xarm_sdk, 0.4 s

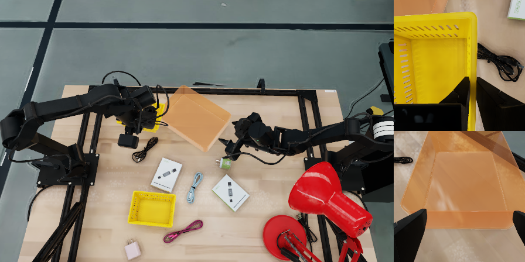R 133 -96 108, 50 69 -53, 81 -59 1, 79. L 123 221 155, 15 -16 -98, -97 17 -17, 6. Camera -306 21 1031, 43 0 -90, 2 -100 1
right.set_servo_cartesian([132.6, -95.9, 108.2, 179.1, -58.2, 54.9])
right.set_gripper_position(839)
left.set_servo_cartesian([123.4, 221.0, 154.6, -169.9, -7.2, -101.1])
left.set_gripper_position(60)

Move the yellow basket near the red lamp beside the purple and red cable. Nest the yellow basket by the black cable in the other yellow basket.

right.set_servo_cartesian([132.6, -95.9, 108.1, 179.1, -58.2, 54.9])
right.set_gripper_position(848)
left.set_servo_cartesian([45.1, 166.4, 155.0, -171.3, -6.1, -99.2])
left.set_gripper_position(0)
